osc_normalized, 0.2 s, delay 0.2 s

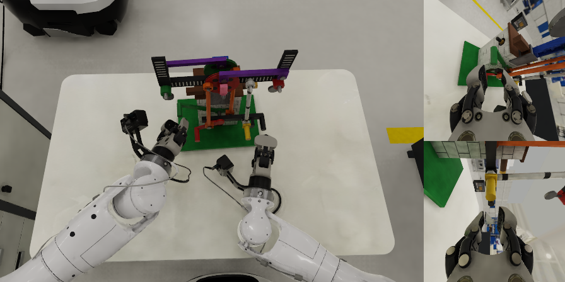R 513 -111 114, 97 -23 0, 0 -1 100, 27. L 550 113 165, 87 -34 -35, 1 -70 71, 30. Camera 186 53 897, 39 -2 -92, -6 -100 0

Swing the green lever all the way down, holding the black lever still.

[0.003, -0.002, 0.003, 0.002, 0.002, 0.002, 0.58, 0.000, 0.000, 0.000, 0.000, 0.000, 0.000, 0.54]
